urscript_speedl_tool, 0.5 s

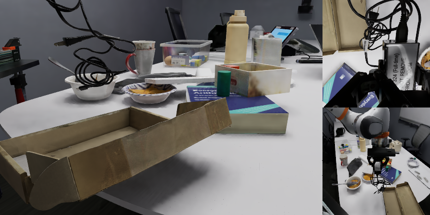R -120 -96 569, -8 99 -6, -65 -1 76, 46. Camera 210, 0 30 96, 100 0 0

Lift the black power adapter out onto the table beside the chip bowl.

speedl(in_tool([-0.014, 0.019, -0.004, -0.01, 0.00, -0.01]), a=5)
rq_move(238)
